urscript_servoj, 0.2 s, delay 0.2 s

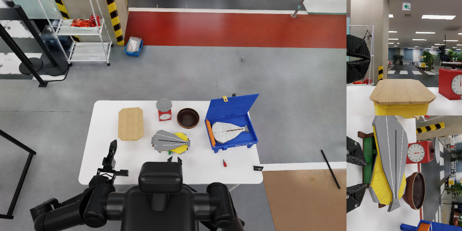R joints 18 -25 49 -120 -18 9 -60, 333 -72 79, 91 -8 -41, -9 -100 1, 33. L joints 27 65 -31 -124 -35 39 39, 411 305 163, 99 -10 0, -1 -1 -100, 0. Camera -88 -32 1374, 49 -2 -87, 0 -100 2
servoj([0.3112, -0.4310, 0.8630, -2.0959, -0.3089, 0.1603, -1.0459]) # right
rq_move(166) # right
servoj([0.4708, 1.1364, -0.5384, -2.1723, -0.6147, 0.6875, 0.6827]) # left
rq_move(255) # left

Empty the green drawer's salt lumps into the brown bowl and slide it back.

servoj([0.2960, -0.3393, 0.8847, -1.9534, -0.2430, 0.0877, -1.0209]) # right
rq_move(162) # right
